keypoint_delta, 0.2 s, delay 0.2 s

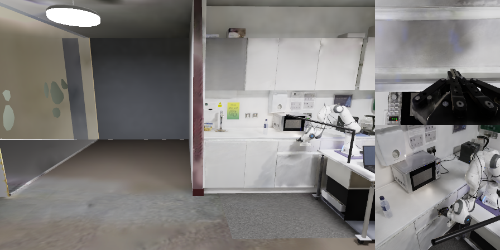R 1528 833 2794, -1 46 89, -100 0 -1, 0. Camera 789, 0 21 98, 100 0 0

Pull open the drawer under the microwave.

R497498502500495501500495501
